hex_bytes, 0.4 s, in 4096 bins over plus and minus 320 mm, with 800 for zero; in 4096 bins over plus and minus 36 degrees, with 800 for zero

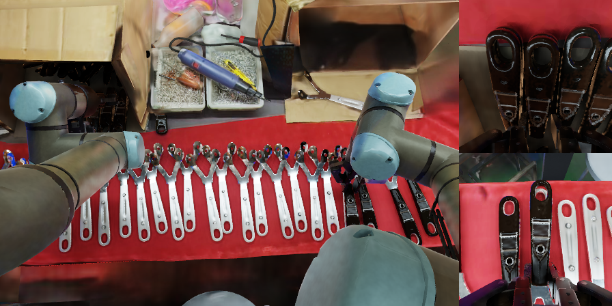R 294 857 246, 0 95 -31, -100 0 -1, 23. L -333 855 482, 10 86 50, -99 12 0, 31. Camera 892, 0 93 36, 100 0 0

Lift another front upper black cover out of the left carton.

7F7801816800800800FEF80580980B800800800A4A
